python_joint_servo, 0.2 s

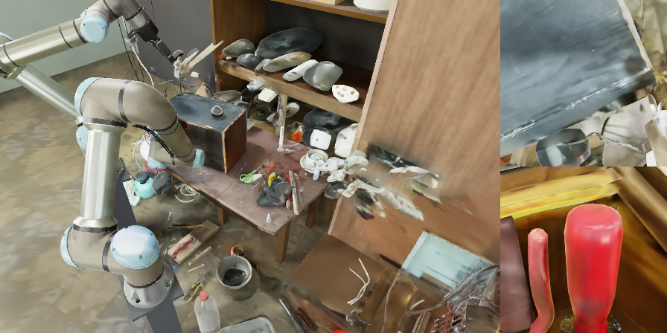R joints 139 -51 112 -201 -86 29, 359 345 70, 44 63 -64, -49 76 42, 18. L joints 73 -126 112 -104 -82 -16, 377 370 437, 49 1 -87, -3 100 -1, 88. Camera 3 -892 947, 40 64 -65, 86 -52 1
right.servo_j([2.429, -0.886, 1.948, -3.512, -1.495, 0.514])
right.gripper.move(0.018)
left.servo_j([1.280, -2.207, 1.947, -1.818, -1.432, -0.279])
left.gripper.move(0.088)

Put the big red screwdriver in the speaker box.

right.servo_j([2.420, -0.854, 1.916, -3.508, -1.489, 0.510])
right.gripper.move(0.000)
